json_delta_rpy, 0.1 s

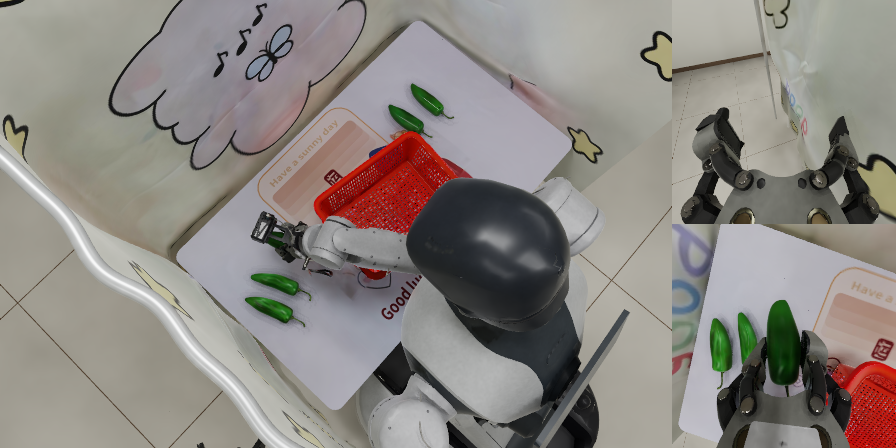R 461 66 108, 54 17 -82, 28 -96 -2, 45. L 253 440 342, 88 -39 -27, -40 -92 1, 121. Camera 133 265 1608, 16 -20 -97, -78 -62 0

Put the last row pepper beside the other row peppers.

{"right": {"position": {"x": 10.1, "y": 9.1, "z": -17.6}, "rotation": {"roll": -0.9, "pitch": 1.0, "yaw": 1.9}, "grip": 0.32}}
